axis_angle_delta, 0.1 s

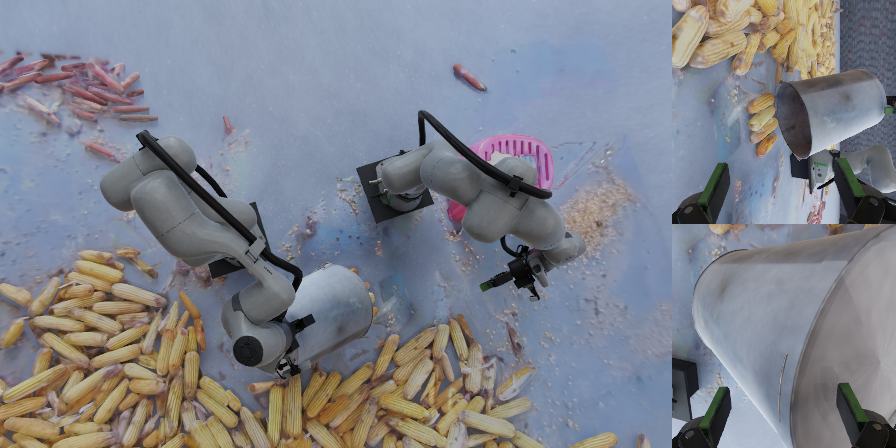R 340 -194 416, -2 23 -97, 14 -96 -23, 86. L 428 428 260, 13 -92 -36, -4 -36 93, 86. Camera 307 -56 1672, -18 6 -98, 32 95 0

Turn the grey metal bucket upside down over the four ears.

right position: -0.3 0.1 -0.6; rotation: -0.91 0.34 -0.22 1.9; gripper: 8.6
left position: 0.1 3.7 -0.9; rotation: 0.73 0.49 -0.47 4.3
